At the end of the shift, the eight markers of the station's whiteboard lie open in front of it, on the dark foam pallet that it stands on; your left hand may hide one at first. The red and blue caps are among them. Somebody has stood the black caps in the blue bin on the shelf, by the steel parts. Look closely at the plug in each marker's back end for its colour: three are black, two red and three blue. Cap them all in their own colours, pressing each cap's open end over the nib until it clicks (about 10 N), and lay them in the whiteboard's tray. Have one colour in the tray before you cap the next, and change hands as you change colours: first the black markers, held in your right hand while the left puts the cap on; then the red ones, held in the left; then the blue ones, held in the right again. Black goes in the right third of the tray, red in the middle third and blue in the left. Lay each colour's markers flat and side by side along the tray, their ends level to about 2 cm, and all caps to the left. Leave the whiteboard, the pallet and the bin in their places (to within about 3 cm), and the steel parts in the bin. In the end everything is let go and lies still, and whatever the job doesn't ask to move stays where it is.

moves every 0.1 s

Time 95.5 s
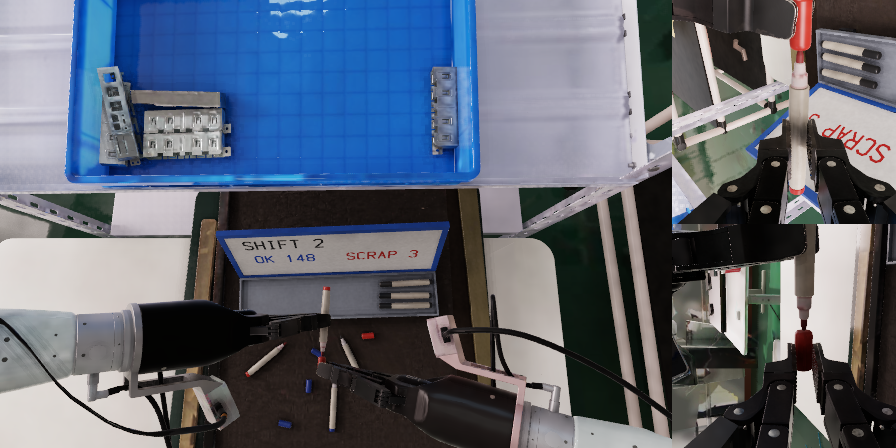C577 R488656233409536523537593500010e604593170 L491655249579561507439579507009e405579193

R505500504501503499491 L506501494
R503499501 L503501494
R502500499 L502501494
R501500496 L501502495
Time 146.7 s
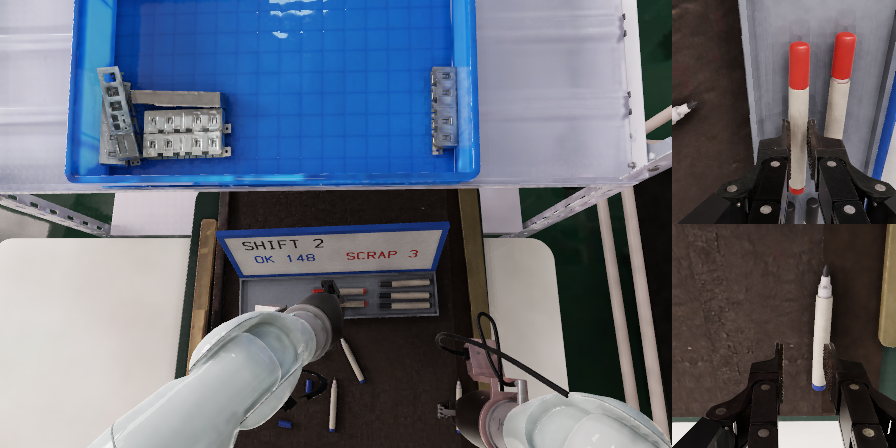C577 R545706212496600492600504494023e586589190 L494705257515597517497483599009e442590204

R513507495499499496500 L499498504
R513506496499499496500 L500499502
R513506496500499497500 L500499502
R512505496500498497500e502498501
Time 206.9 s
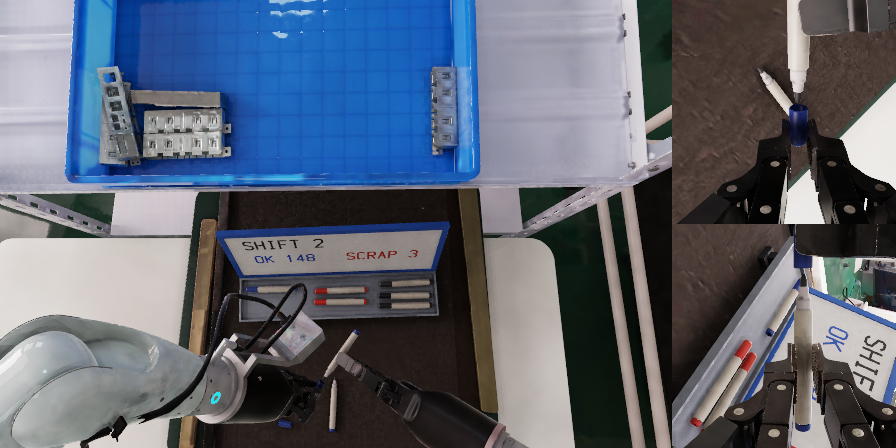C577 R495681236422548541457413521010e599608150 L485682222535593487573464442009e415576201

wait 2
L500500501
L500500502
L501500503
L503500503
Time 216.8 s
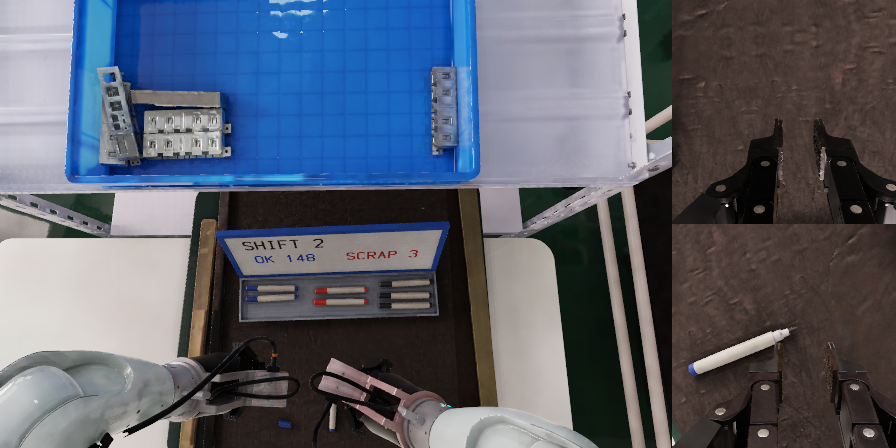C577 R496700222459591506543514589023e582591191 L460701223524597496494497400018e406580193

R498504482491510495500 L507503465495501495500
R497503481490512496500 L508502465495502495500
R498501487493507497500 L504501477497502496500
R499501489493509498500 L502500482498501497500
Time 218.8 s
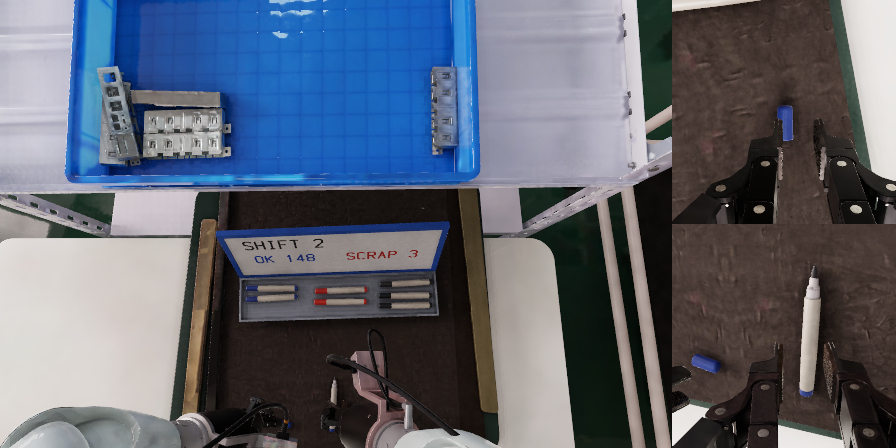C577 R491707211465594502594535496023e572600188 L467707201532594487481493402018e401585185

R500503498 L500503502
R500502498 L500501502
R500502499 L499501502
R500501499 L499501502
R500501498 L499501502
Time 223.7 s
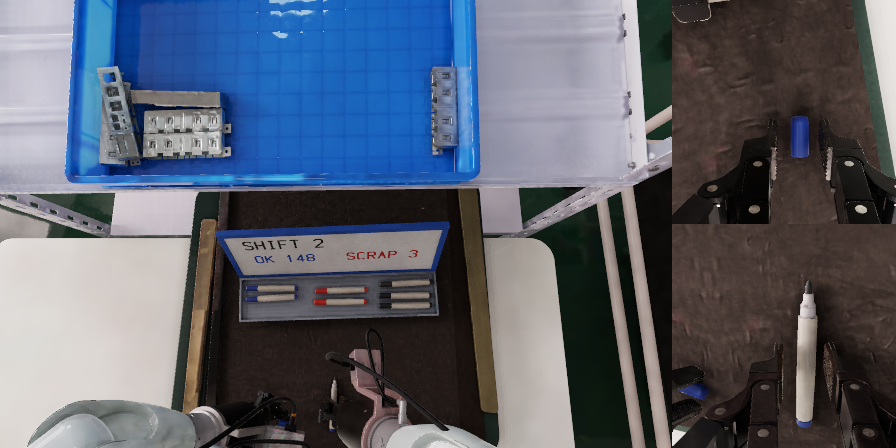C577 R490714211465594503593535494019e570602187 L468714202532594487481493402019e405589186

R502503498500500500476 L500500500500500500476
R501502498499500499485 L500501500500500500486
R501502498500500499491 L500501500500500500491
R501496498500500500491 L500492500500500500491
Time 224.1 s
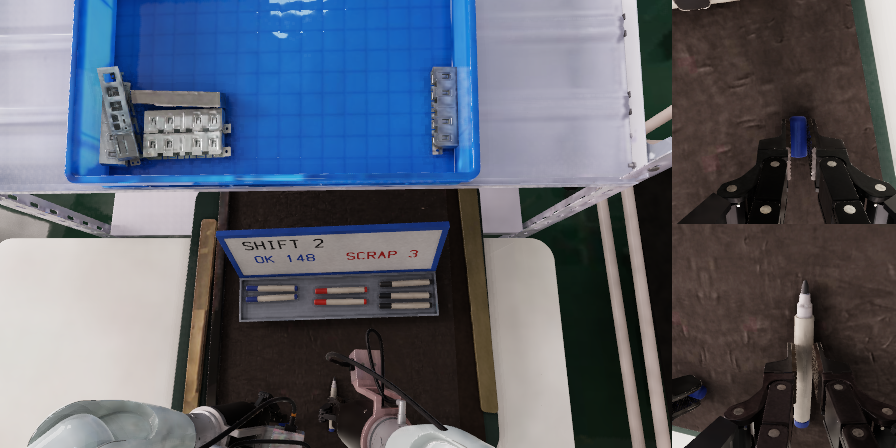C577 R490715211466594503594535494010e570602187 L468713202532594487481493402009e404589185

R501490498500500500491 L500484500500500500491
R500478500499498503491 L500473503499494496491
R498467504499495506491e520482510 L500468507498488492491
R501465505499494509491e527481507 L498469510498484490491
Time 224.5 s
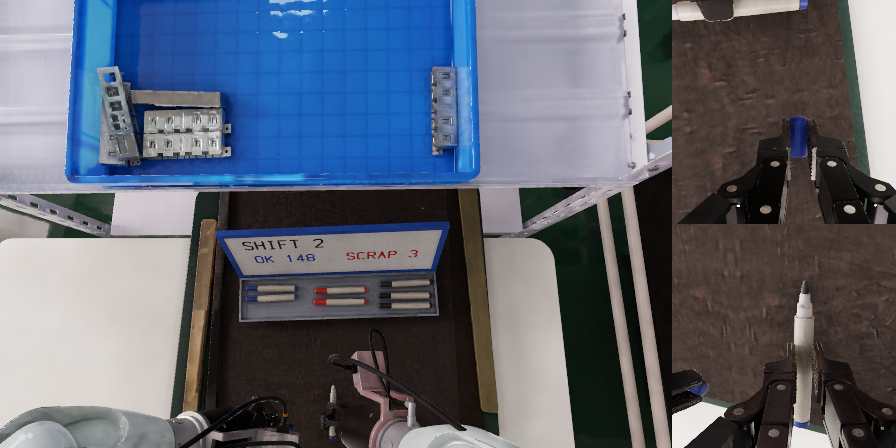C577 R490706210461592500592539499010e576598188 L471703203541591489491492401009e399585182

R499466503499493511491 L498471511499483489491
R500466502499494512491 L498473510498483489491
R498464504500494513491 L498474509498483489491
R499464505501495512491 L498474511498482489491
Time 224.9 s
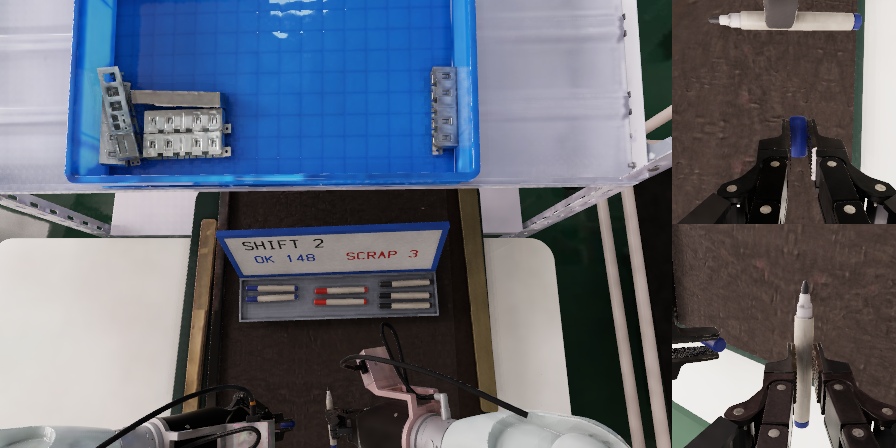C577 R490693210446584495584554509010e586593187 L473691207557582498512489401009e390582172

R499464505502496512491 L498474510498482489491
R499463504503495512491 L499475509498483489491
R500463502503495512491 L499475509497483488491
R500463501502495513491 L499475508497484488491
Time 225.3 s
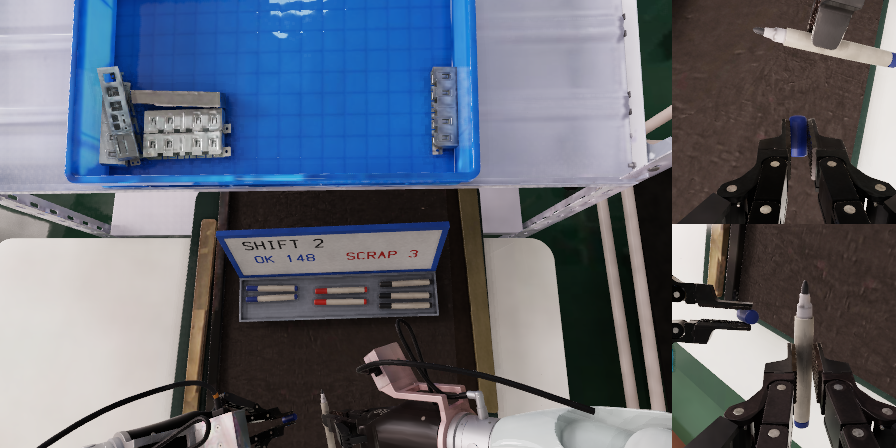C577 R489678212433574493572567519010e594591184 L475679212570570510532482407009e384580162

R500464502502496513491 L498477509496484489491
R500464502502496512491 L499476508496484488491
R500464501502495512491 L500475508496484488491
R500464502502495512491 L499477507494485488491
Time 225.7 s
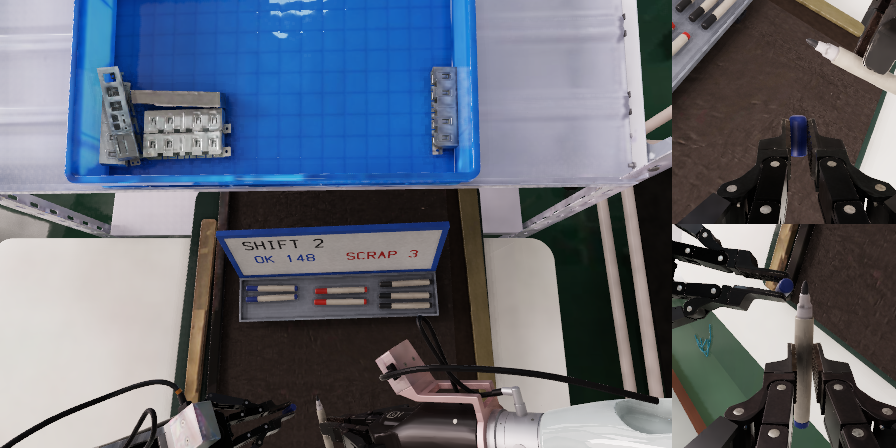C577 R489664212422562491558577528010e598590181 L477668217578558524547470417009e381578154

R499464502502496513491 L501476506495486487491
R499464501503496513491 L502475508495486486491
R500465501502496513491 L501478505493486486491
R500464501502496512491 L502476506493487486491
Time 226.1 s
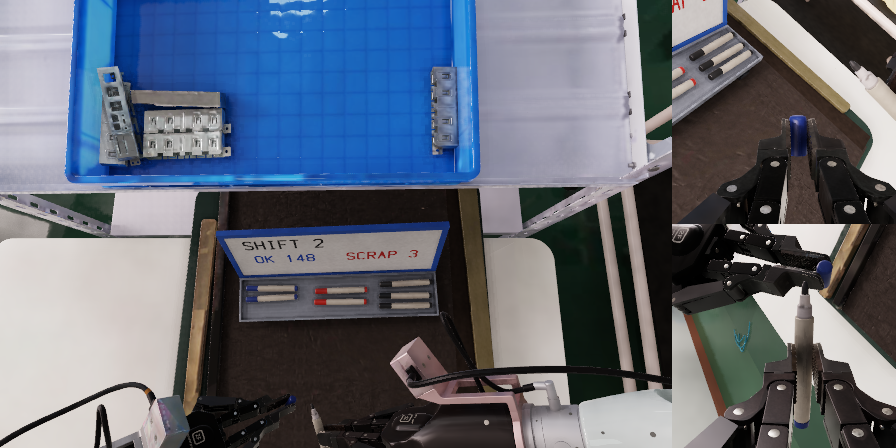C577 R490650212413548488541584534010e598590180 L479656222583543536555454430009e380579147

R499463502503496513491 L503476507493488485491
R498462502504496513491 L504475507494489484491
R499464500504497513491 L505475507494490484491
R499466499504497512491 L505475508493490483491
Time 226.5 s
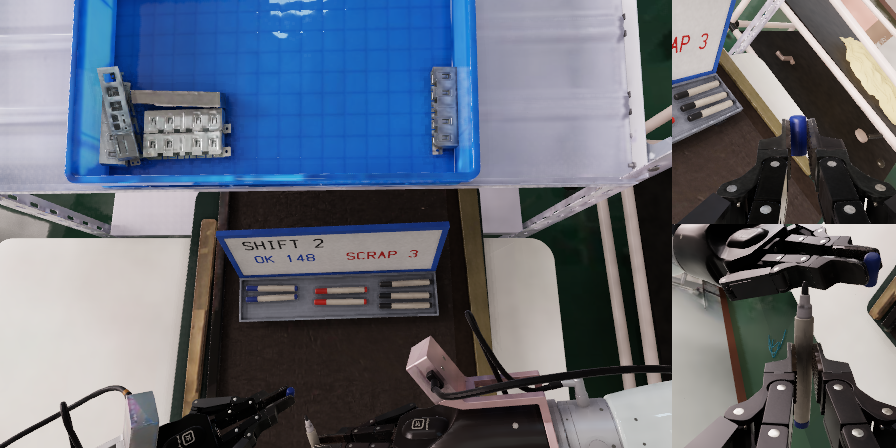C577 R489638213407534485526587541010e596591182 L480646226584530545553439441009e381581143

R500471499503498511491e498495506 L505473509493491482491
R500482499502498507491e501493505 L506473509494492482491
R501490501 L506473509495493482491
R500495501 L506473505495494482491
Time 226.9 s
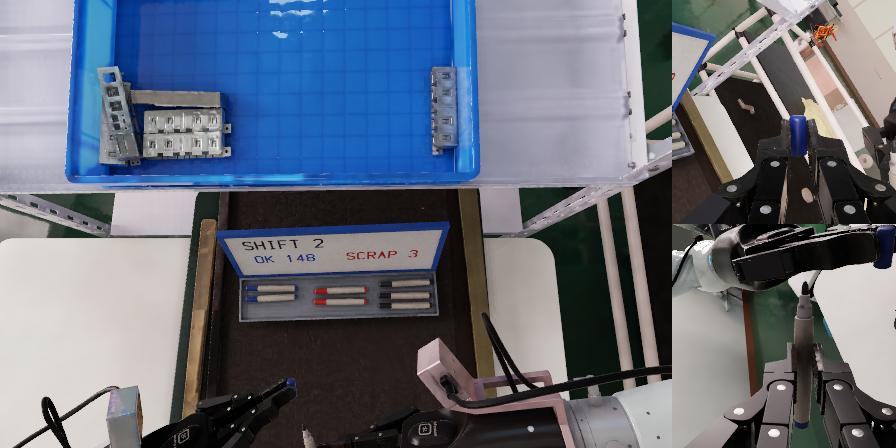C577 R489630212405525484516588544010e596589183 L482634230584512554540421454009e383587140

R500496500 L505476502495496484491
R500498501 L504482501496497487491
R500498501 L503486499498497489491
R500498501e505493501 L503488496498498489491
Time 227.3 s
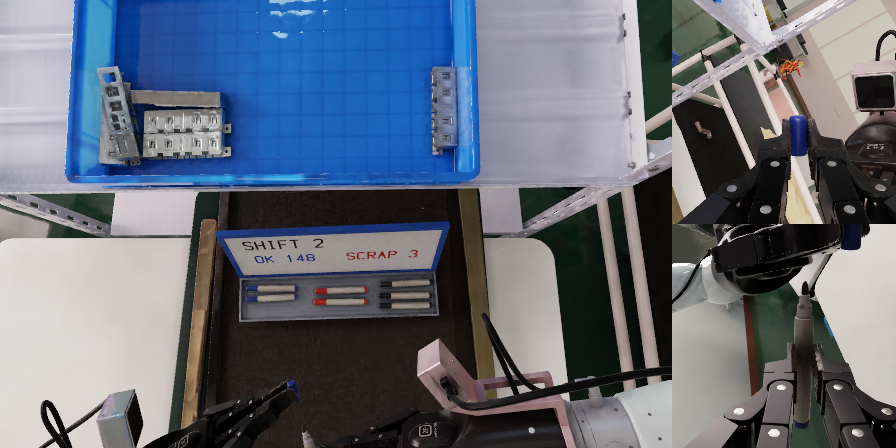C577 R489630212405525484516588544010e596589183 L483627231582501557529413460009e386591138

R500498501e505492502 L503490495497498490491
R500499502 L502492497498498492491
L502493497499499494491
L501493497499499496491
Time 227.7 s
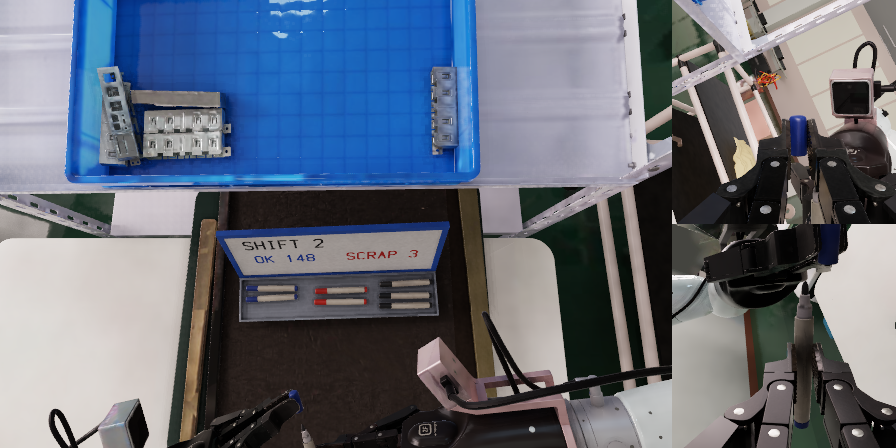C577 R489629212405525484516588544010e597587184 L485624228581494558519409463009e388594136

L500493497
L501493495500500498491
Re504493501 L500495497
Re504494501 L499497500
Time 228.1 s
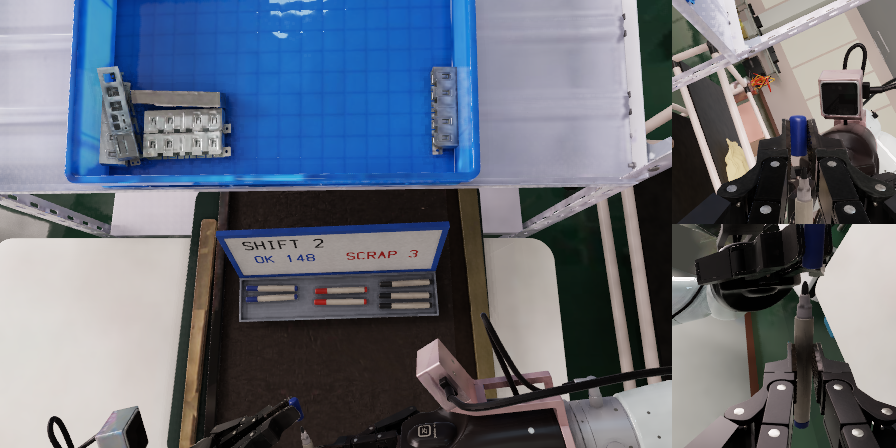C577 R489629212405525483515588545010e597586184 L485622227581492559518408464009e388594135

L499498501
L499498501
L499498501
L499498501
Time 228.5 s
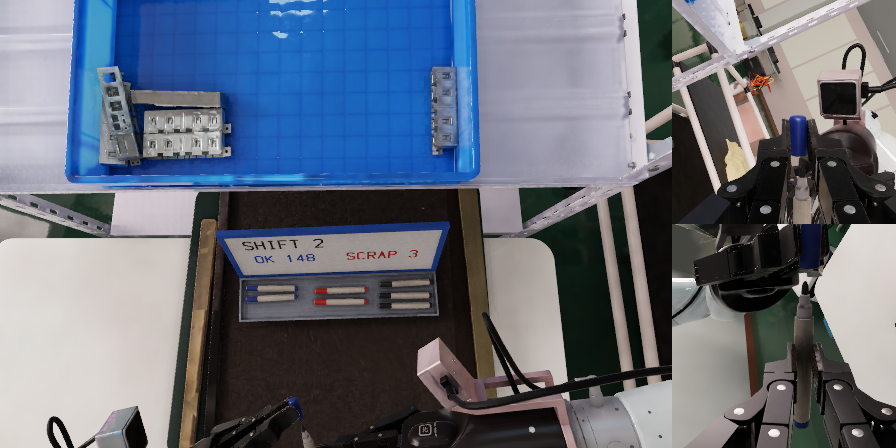C577 R489629212405525484516588544010e598586184 L485622227581492559517408464009e388594135

L500498501
hold
hold
hold
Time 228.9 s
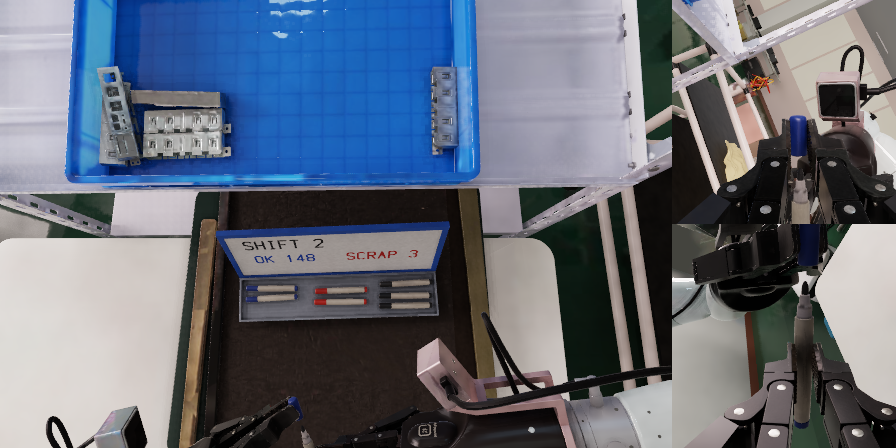C577 R489629212405525484516588544010e598586184 L485622227581492559517408464009e388594135

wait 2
L500501498
L501501496
L501501495
L501501496
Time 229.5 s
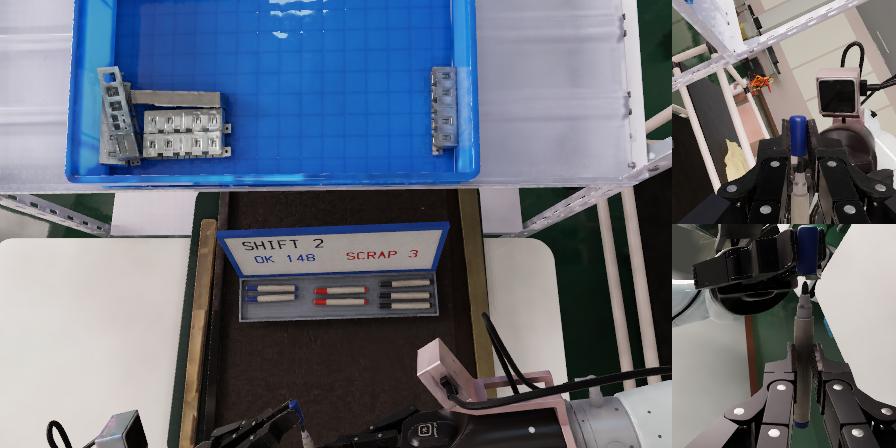C577 R489629212405525484516588544010e598586184 L485622226581492559518409464009e388594134

L501501498
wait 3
L501500499
L502500498
L502500497
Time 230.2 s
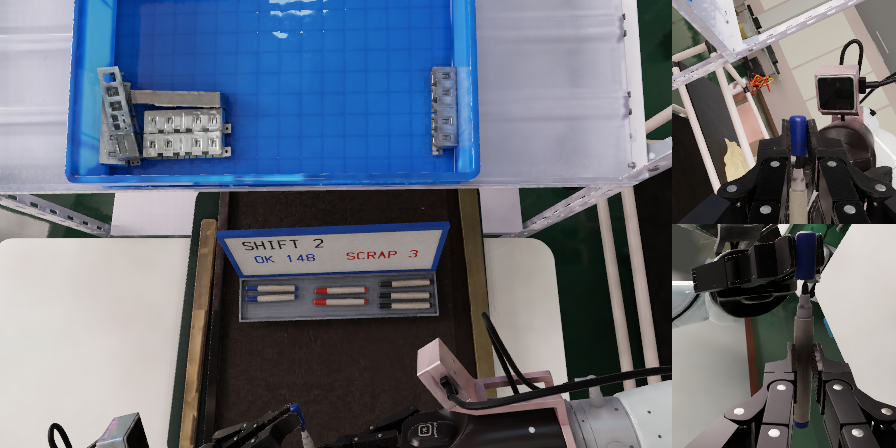C577 R489629212405525484516588544010e598586184 L485622225581492559517409463009e388594133

L501501497
L501502496
L502502495
Re503494501 L502503493
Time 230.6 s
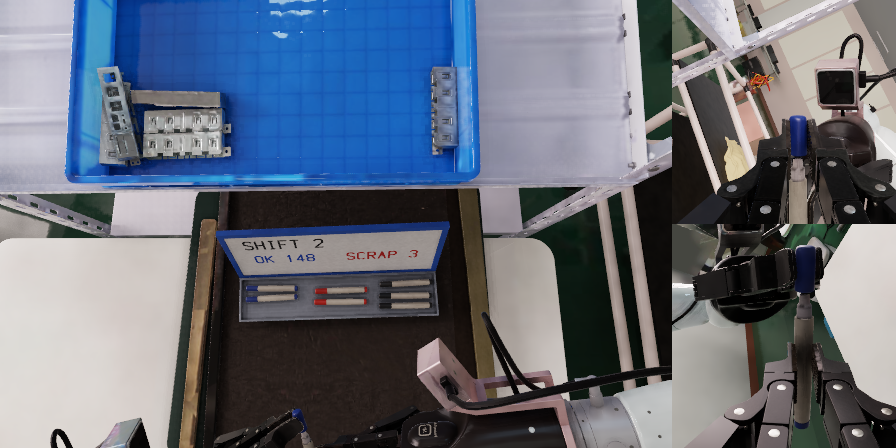C577 R489629212405525484516588544010e598586184 L486623224581492559518409463009e388594132

Re504494501 L503504492
R500499501 L503504492
R500499502 L503504493
R499499504 L502504492
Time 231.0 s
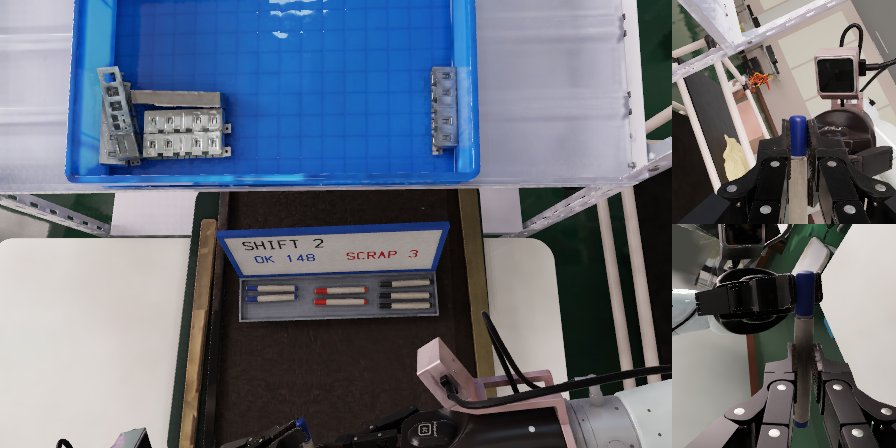C577 R489629212405525483516588544009e598584185 L487624221580492559517409463009e389595131

R498498506 L502504492
R498497509 L503505491
R498497510 L504505492
R499497510 L504504492
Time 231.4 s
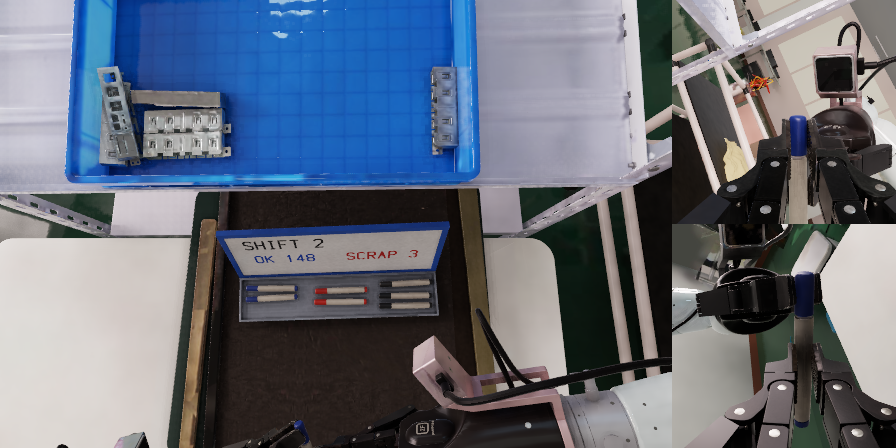C577 R489629212405525482515589544009e596584187 L486624221580491560517409463009e389595130

R499497510e503493502 L504504492
R499497509 L505504492
R499496510 L505504493
R499496510 L504504493
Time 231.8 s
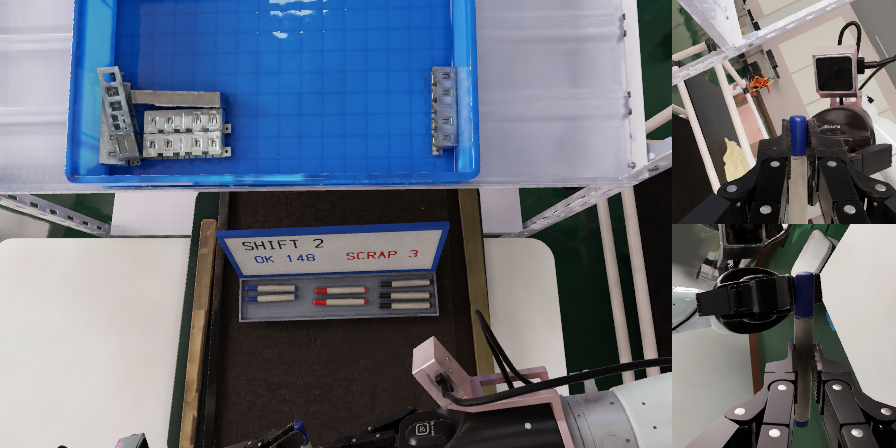C577 R489629212405526481515589544009e597583187 L486624221580491560517409463009e389595130

R499496510 L504504493
R499497510 L504504493
R499497511 L504504494
R499497511 L504504494
R499497510 L504504493
R499496510 L505504493
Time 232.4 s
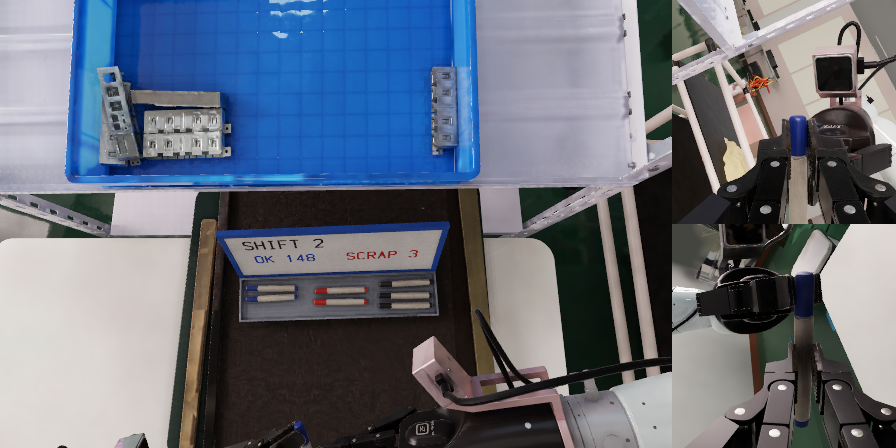C577 R489629212405526481515589544009e596583187 L486624221580491560517409464009e389595130

R499496510 L505504493
R499497510 L504504494
R499497510 L504504494
R498496512 L505504492
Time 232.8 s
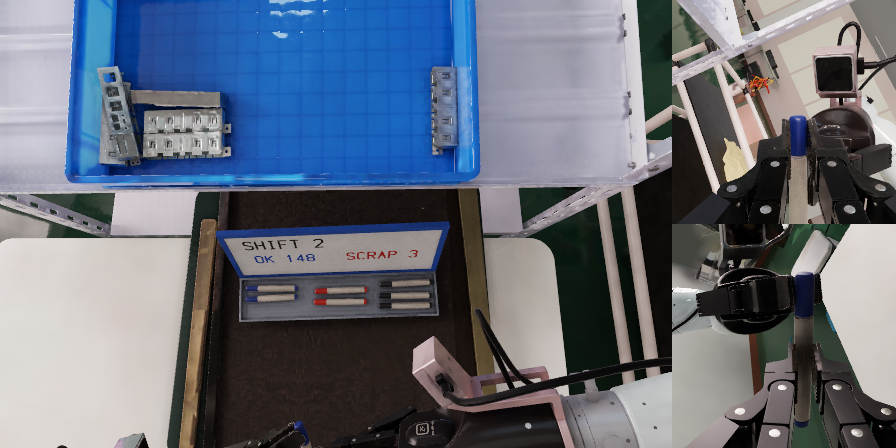C577 R489629212405525482515589544009e597583187 L486624221579491560517409463009e389595130

R498496512 L505505491
R498496510 L506505490
R499497509 L506505490
R499497509 L507505490
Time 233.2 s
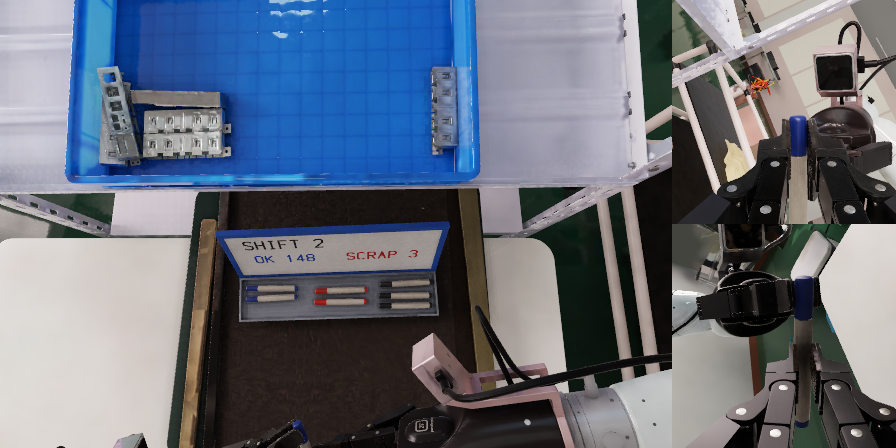C577 R489629212405526482515589544008e596583188 L486624221579491560518409463009e389595129

R499496509 L507505490
R499496509 L507505490
R499497509 L506505490
R499497509 L506505490
R499497509 L507505490
R499497509 L507505490
R499497509 L507505490
R499497509 L506505490
R499497509 L506505490
R499497509 L507505490
R501499503501502500517 L505502497
R503502497501502500517 L502499503
R507502494500502501514 L499497509
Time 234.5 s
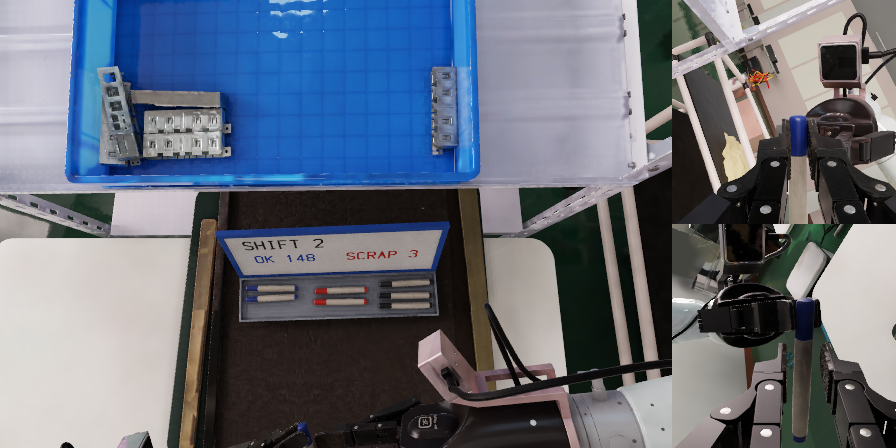C577 R489629214404525485516588545021e599582186 L487624221580492559517408464009e389595130

R512505487 L494493517502500502491
R522501488 L492500515506498508491
R530500484 L491506512510497514491
R531501483 L492511507510498516491
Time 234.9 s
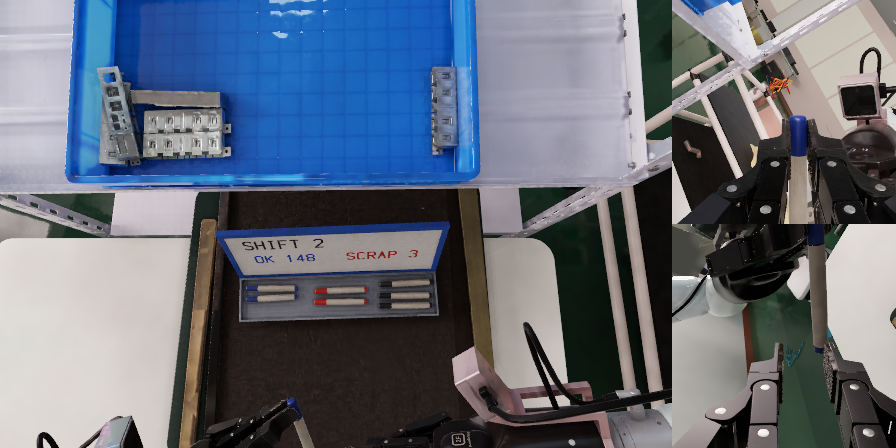C577 R498629210404525485516588545023e603582182 L484625227579496561529415455009e388593132

R526501482499499499500e517489489 L493515504510499516491
R521500483e516489489 L493516504511499516491
R518500485 L493516504511499516491
R515500486500500499500 L493515503511499516491
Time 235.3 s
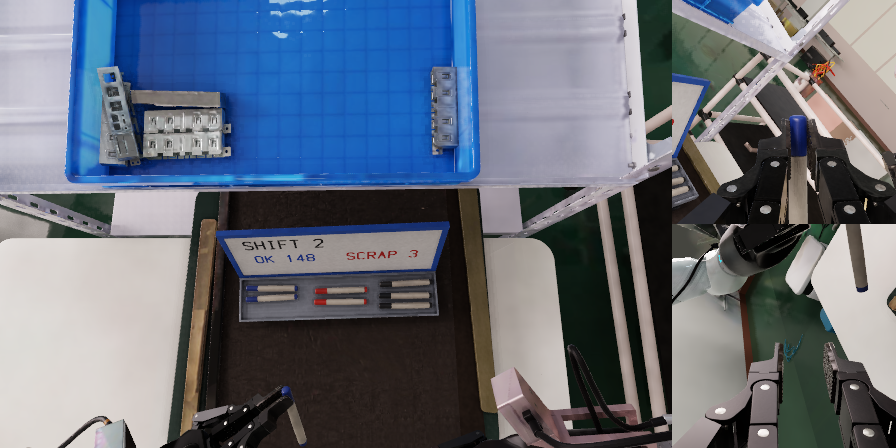C577 R507628206405526486517588545023e608579178 L481631229578503562548433443009e387592131

R514501486 L493515502511500516491
R512501488 L493516502511501516491
R510501488 L492516503512501516491
R508501489 L491516504512501517491
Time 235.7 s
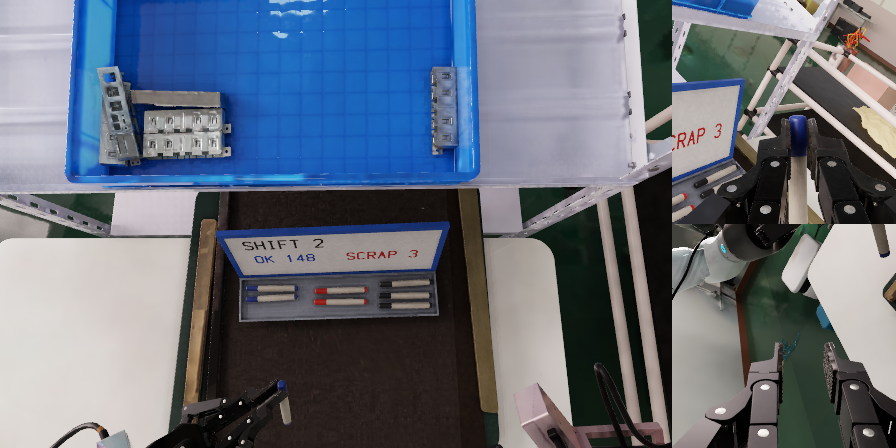C577 R511629203405527487518587545023e612578174 L479635230578509562558454433009e386591130

R506500490 L492517504511501516491
R504500492e506492497 L493516503511501516491
R504501492499500500500e507491497 L493516504511502516491
R504501494e507492495 L494516503511502516491
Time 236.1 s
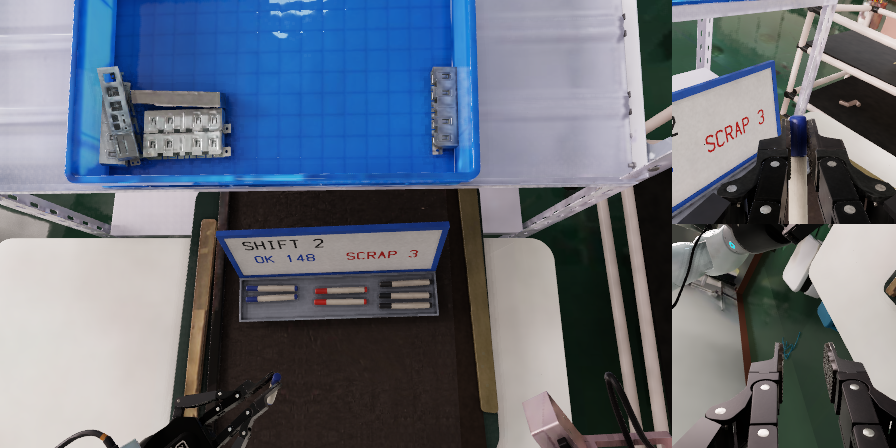C577 R513629201405527487519588544023e613576173 L476643232576517563565484426009e386591129

R504500493500500499500 L493515505512503516491
R504500493 L493514505511503515491
R504500493 L493514506511503516491
R504501493 L493514507511503516491
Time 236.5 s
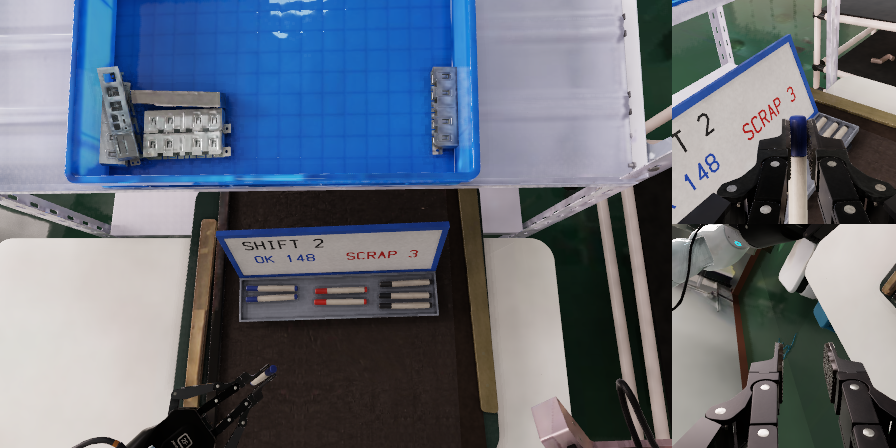C577 R514628200405528488520587545023e615574171 L473649233574524563562512422009e387591129

R504501492 L494514505511504516491
R504501492499500499500 L493514506512505516491
R504502492e506493495 L493513507512505515491
R504502492 L493513508511505515491
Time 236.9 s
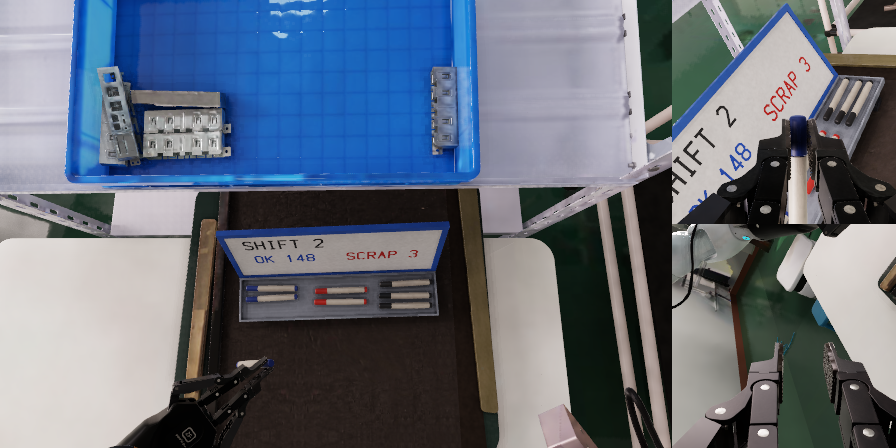C577 R516628199405529488521587545023e616573170 L470656235573530562551538422009e387592130

R503501494 L493513508510505516491
R502500495 L492513508511505516491
R502500494 L492511508511506516491
R501500494 L493513508510506515491
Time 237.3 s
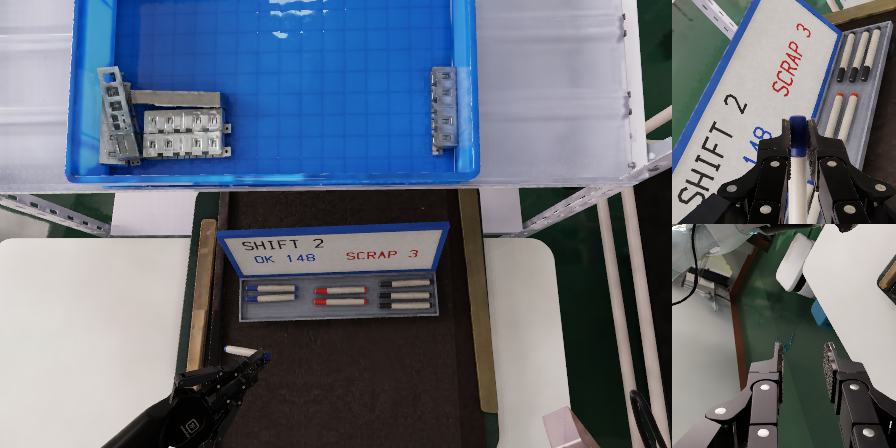C577 R516628199405529488521587545023e617572170 L468661237571535561536557426009e387593132

R500500495 L493513508511507516491
R500500495 L492513508510507516491
R500501495 L492513508510507516491
R500500497 L493512508510508516491
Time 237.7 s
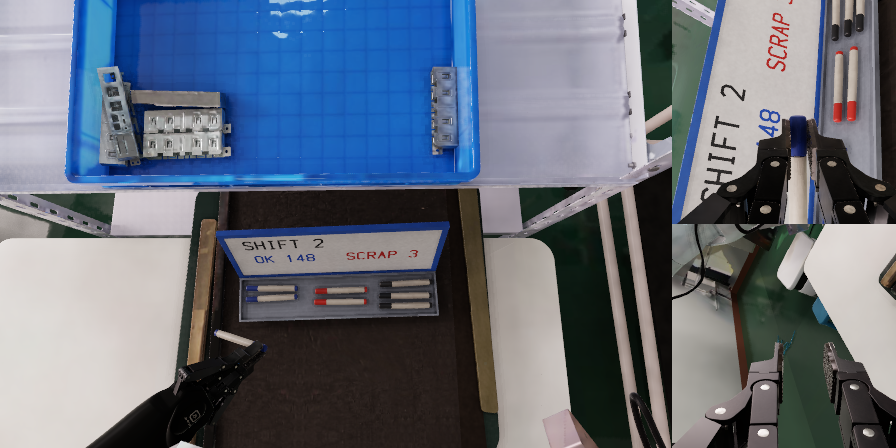C577 R517629198405529488521587544023e617572170 L465668239568543559510574434009e387593134

Re502494501 L493512508510508516491
Re502494501 L493512509510508516491
L493512508509509515491
L493511508508509515491
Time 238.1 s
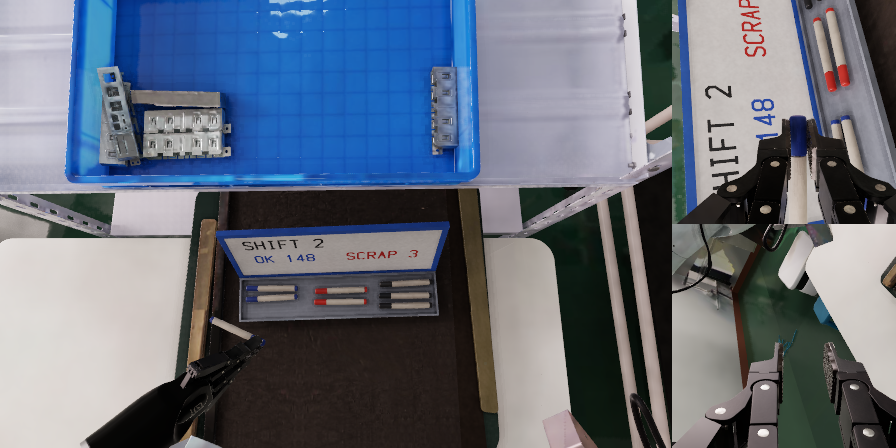C577 R517628198405528487520587545023e617571170 L463674241565550557485582445009e387593138

L491512510509509516491
L492511510509510516491
L493511509508510515491e497494516
L492510510508511516491
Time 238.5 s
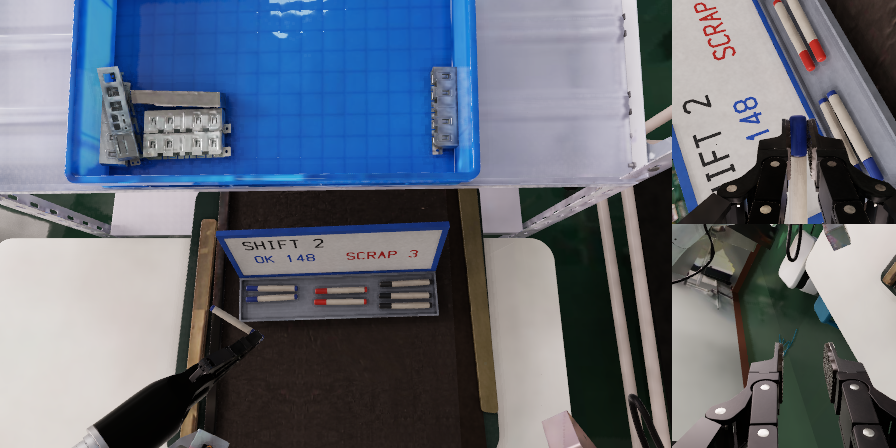C577 R517628197405529487520587544023e617571170 L460680243562558554460582458009e387592143

L488510512508511516491
L489508513508511516491
L491510511506511516491
Re502494500 L493508510506512515491
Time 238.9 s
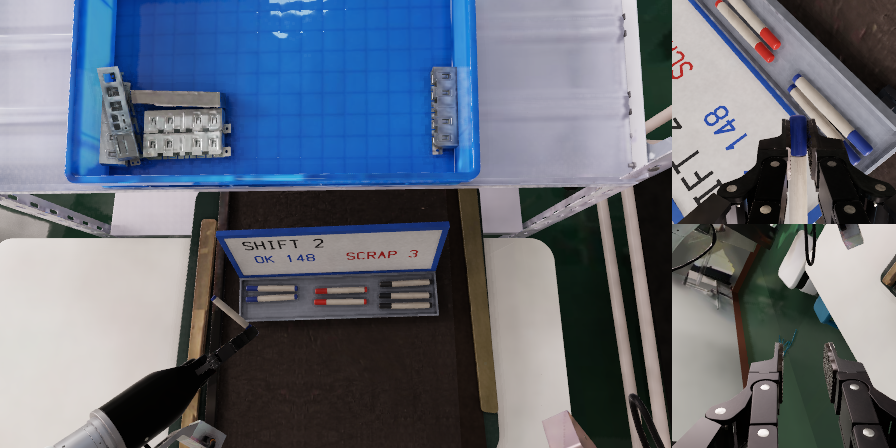C577 R517628197405529487520587544023e617571170 L457686245556566549437573474009e387590149

Re502494501 L493504513507513515491
L494506511505513515491
L496505510504514514491
L499502511504515513491
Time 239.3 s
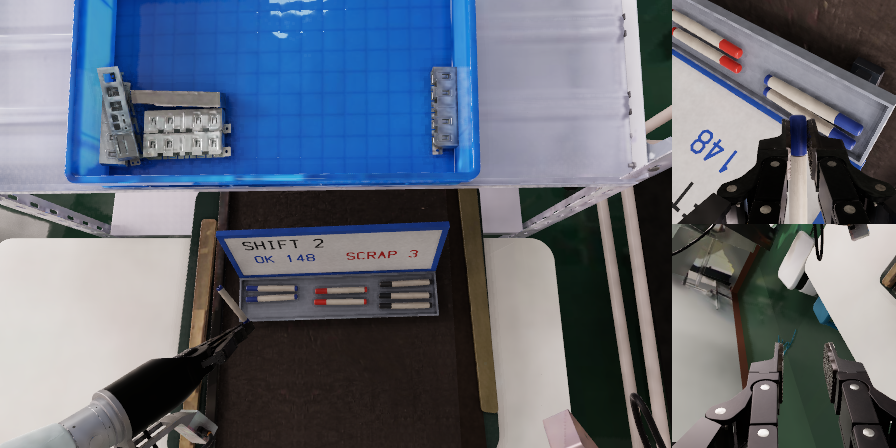C577 R517628198405529487520587545023e617570171 L454690247551575543420559492009e387589157

L497503510504514514491
L498503509503514514491
L500501508502515513491
L501501509501515514491
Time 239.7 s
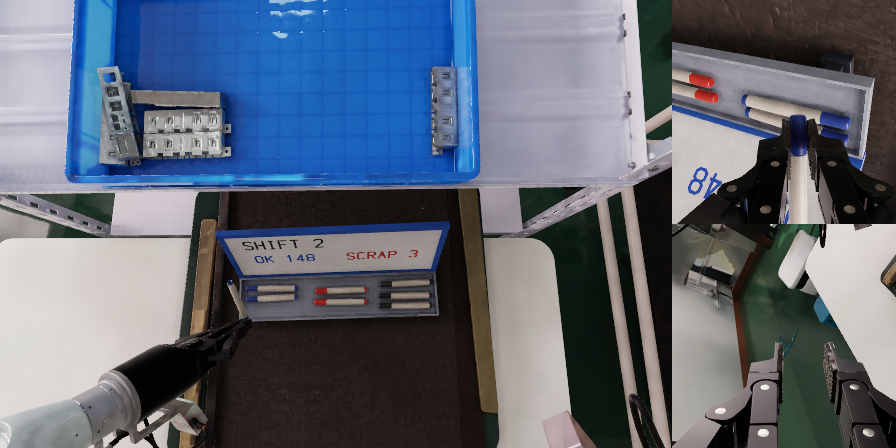C577 R517628197405529487520587544023e617570171 L452693248542584535410541511009e390588166

L499502509500514514491
L503500509500514514491
L502500509500514514491
L503500508500515514491
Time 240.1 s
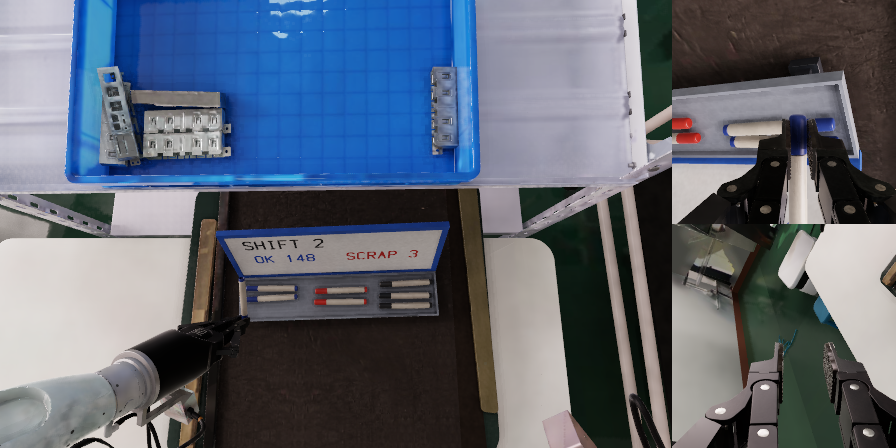C577 R517628198405529487520587544023e617570171 L451695249532591528407525526009e395587176

L503501507500514514491
Re501495501 L504499506500508509491
Re501495501 L506497505501503502491
L503498503
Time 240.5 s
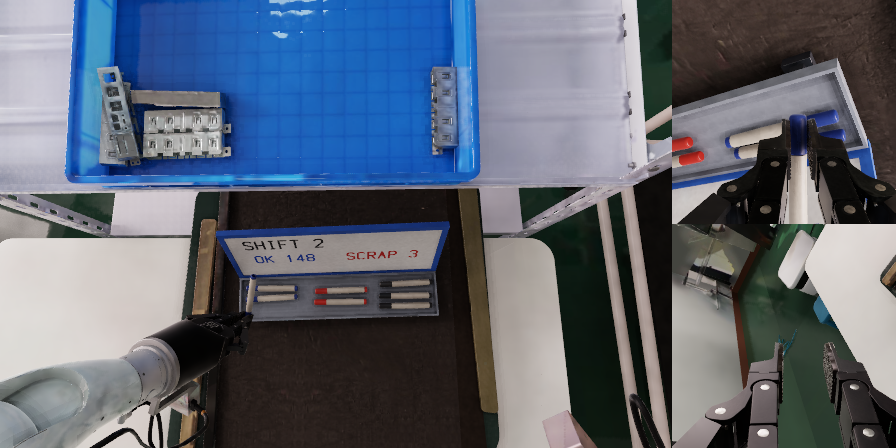C577 R517628198405529487520587544023e617569172 L452696251524594524408513538009e400586183

hold
hold
L498499501
hold
